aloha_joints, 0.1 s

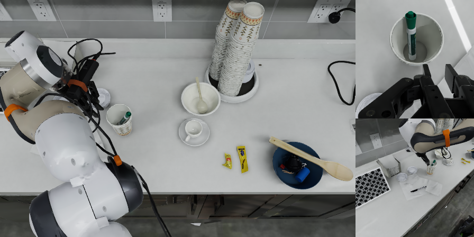R joints 19 39 12 -68 -28 84 -39, 619 194 155, -16 -48 -86, -95 31 1, 25. Camera 122 -73 1075, 46 -1 -89, 0 -100 1
[0.325, 0.688, 0.206, -1.187, -0.480, 1.459, -0.684, 0.29]

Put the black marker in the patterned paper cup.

[0.258, 0.499, 0.266, -1.478, -0.370, 1.683, -0.638, 0.30]
